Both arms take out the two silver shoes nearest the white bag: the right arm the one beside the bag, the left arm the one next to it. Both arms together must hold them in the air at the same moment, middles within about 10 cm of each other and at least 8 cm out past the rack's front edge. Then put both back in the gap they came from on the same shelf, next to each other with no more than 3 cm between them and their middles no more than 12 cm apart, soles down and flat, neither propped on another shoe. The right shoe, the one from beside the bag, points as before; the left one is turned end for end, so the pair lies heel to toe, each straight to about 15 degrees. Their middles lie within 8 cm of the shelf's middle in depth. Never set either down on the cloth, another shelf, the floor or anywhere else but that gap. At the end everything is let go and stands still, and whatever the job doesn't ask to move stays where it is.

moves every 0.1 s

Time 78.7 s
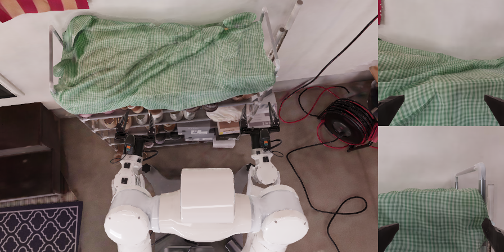C571 R562771364491484598600498509087e556772223 L452768353511497599599497489088e461766211

R494514500497497500500 L504515502498500500500
R488528500495495500500 L507529504496501501500
R485534500494494500500 L509536504495501501500
R490522501496496499500 L506523503497501501500
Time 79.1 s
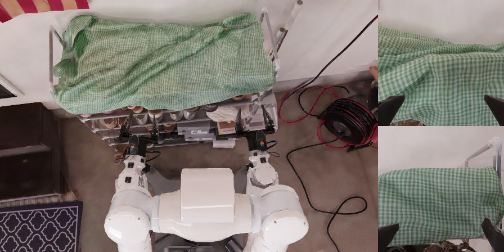C571 R558781364485490598599499515087e557772223 L455778354511502599599497489088e461767213

R491522501496495499500 L507524503496501500500
R487529500494494499500 L508530504496501501500
R485534500493494499500 L510536504495501501500
R490522500496496499500 L506524503496500500500
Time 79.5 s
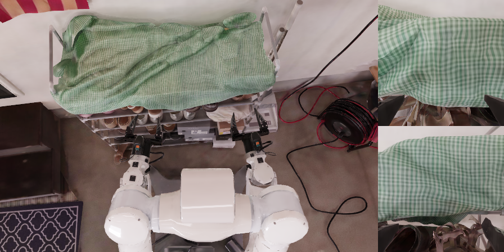C571 R553792364478498597597499522087e560773225 L457790356512508599599498488088e461769215

R491522500496496499500 L506523503497500500500
R487529501495494499500 L508530504496501501500
R485534501493493499500 L510537504495501501500
R490522500496495499500 L506523503497501501500
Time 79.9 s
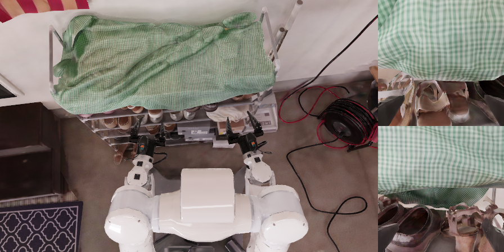C571 R548803364470505595595499530087e562775228 L460801357513513598599498487088e462771218

R490522500496496498500 L507523503496501500500
R487530500494494498500 L508530504496501501500
R485534500494493498500 L510537504495501501500
R491522500496496499500 L507524502496501501500
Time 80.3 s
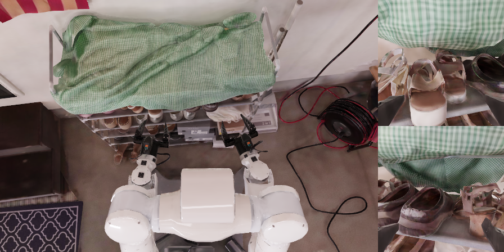C571 R543814364463513592593499537087e564776231 L463813359514519597599498486088e462774222

R490522500496496499500 L507523503497501501500
R487529500495494498500 L508530504496501501500
R485534500494493497500 L510536504494501501500
R491521500496496498500 L506523503497500500500
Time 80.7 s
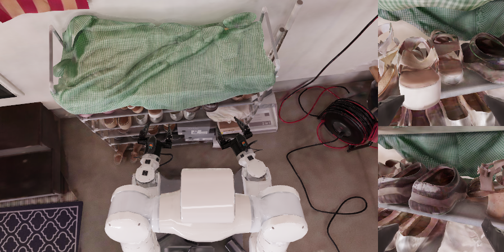C571 R539825364457520588590499544087e565778236 L466824360515524596599499485088e462776226

R491522500496496498500 L507523503497500500500
R487530500495494497500 L508531503495501501500
R485534500494494497500 L510536504495501501500
R491521500496496499500 L506524503497501501500
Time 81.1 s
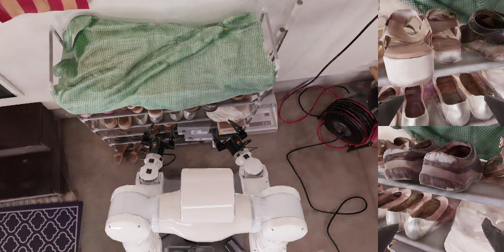C571 R534836364452527583587500550087e566780241 L468836362515530594599499485088e463779231

R490522499496495498500 L507524502497501501500
R488530500495494497500 L508530504496501501500
R485534500495494497500 L510536504494501501500
R491522500497496498500 L507523502496501501500
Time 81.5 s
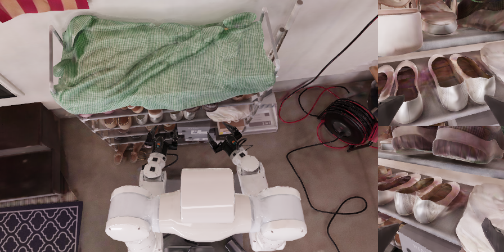C571 R529847364447534578583500556087e567781247 L471847363516536592599500483088e463781237

R492519499497496498500 L507519502497501500500
R491520499496496498500 L506521503497501501500
R492519499496496498500 L506521502
R493516500498497498500 L505517501498500500500
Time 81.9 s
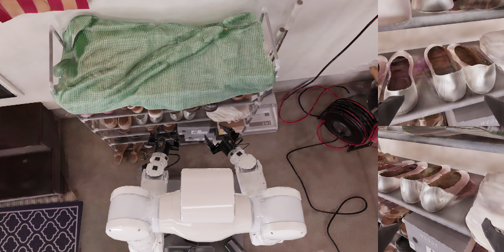C571 R526854363444539573580500561087e566782252 L473855364516539591598500483088e463782242

R494513500498497498500 L505515501
R495511499498498499500 L504511502498501501500
R496508500 L504509501
R497507500499499499500 L503506501
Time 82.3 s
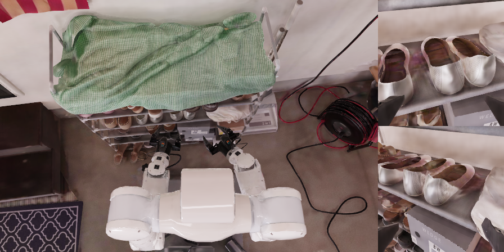C571 R524858363443541571578500562087e566782255 L474859365516541590598500482088e464783245

R497505500 L502507500
R498504500 L502507500499500500500
R497504499499499500500 L503508501
R498502500 L503505501
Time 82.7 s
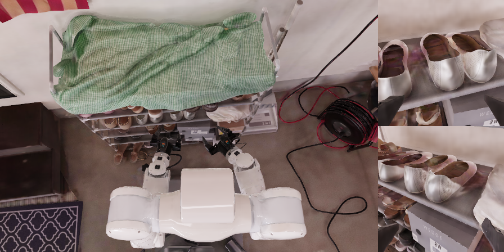C571 R524860363443542570578500563087e566783256 L475862365516542589598500482088e464783247

L502502500
hold
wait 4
R499500500509493488500 L506508512496496501495
R500500500517486477500 L513515523492492501495
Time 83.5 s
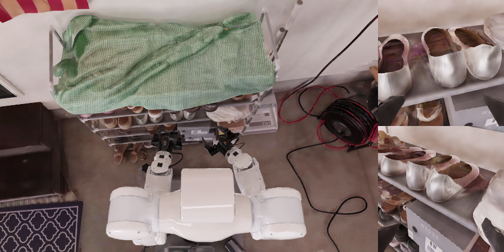C571 R523860363443543570572485568087e567782257 L476865368512546588599500487085e466783251

R500500500519485476500 L518513528492492501500
R500499501523483471500 L512514527494493501500
R500500499526480467500 L509514528495494500500
R499499499516487481500 L504510517497496500500
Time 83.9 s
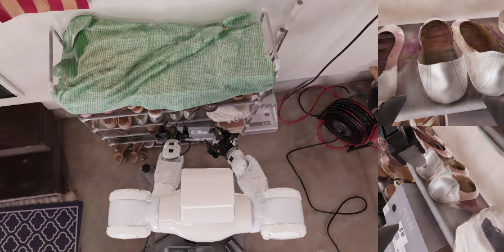C571 R524860363442542570538438569087e574782259 L481869380503552585600500496083e471783266

R500500500515488481500 L501507515499497500500
R500500500520485474500 L498509516
R500500499517487478500 L499505518500498499500
R499500499515488481500 L498506513
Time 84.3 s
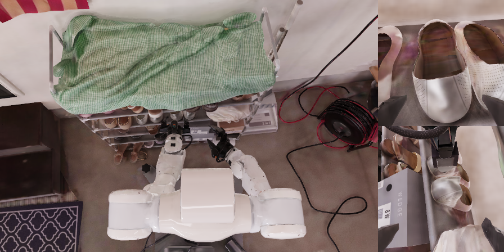C571 R523860363442542570502415553087e578781261 L481872387501552585600500499083e472781276

R501500500514489482500 L498505511499498500500
R501500500512491485500 L497504510
R500500500510492487500 L498503507
R500500500508493489500 L498503506
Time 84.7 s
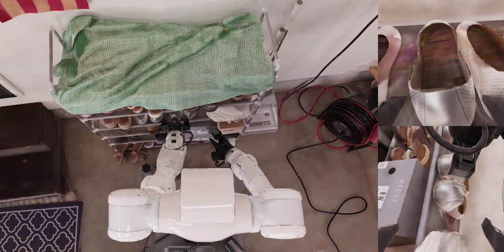C571 R523860363442542570477410536087e581780263 L481873390500553585600500500083e471779284

R501499500505496494500 L497502504
R501500500511492487500 L497502504
R501500500518487477500 L497503505500498500500
R500500499518486476500 L497502506
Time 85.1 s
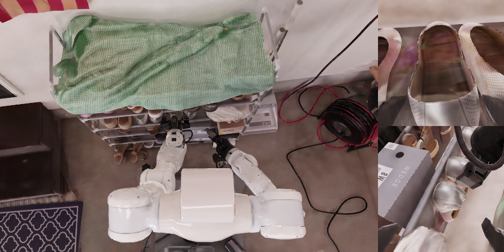C571 R524860363443542570452413513087e583779265 L481873393499552585600500501083e471777289

R499499499510492488500 L498503502499500500460
R499499500502498498500 L498502500499500500460
L498501500500500500460
L498501500500500500460
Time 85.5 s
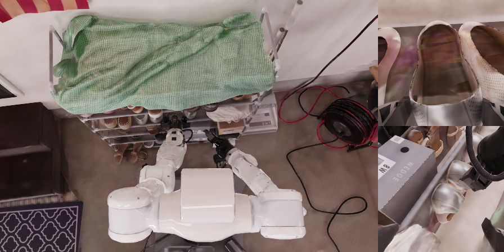C571 R523860363443542570446416506087e584779266 L481873393499553585600500501062e471776292

L498501499499499500460
L498501499499499500460
hold
hold
